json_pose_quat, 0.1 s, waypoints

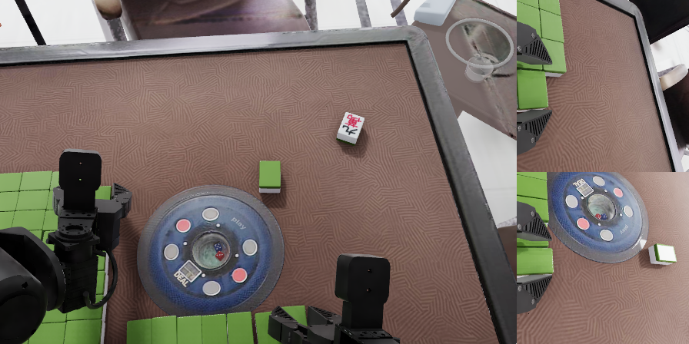R 318 -36 41, 50 26 -83, 1 -95 -30, 43. L 542 269 38, 70 22 -68, 2 -96 -29, 56. Camera 161 28 752, 49 -3 -87, -7 -100 0
{"right": {"position": [0.318, -0.036, 0.041], "rotation": [0.147, -0.955, 0.033, -0.255], "gripper": 0.043}, "left": {"position": [0.542, 0.269, 0.038], "rotation": [0.139, -0.914, 0.048, -0.377], "gripper": 0.056}}

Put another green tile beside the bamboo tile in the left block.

{"right": {"position": [0.318, -0.038, 0.055], "rotation": [0.145, -0.955, 0.031, -0.258]}, "left": {"position": [0.541, 0.268, 0.052], "rotation": [0.136, -0.914, 0.048, -0.379], "gripper": 0.057}}
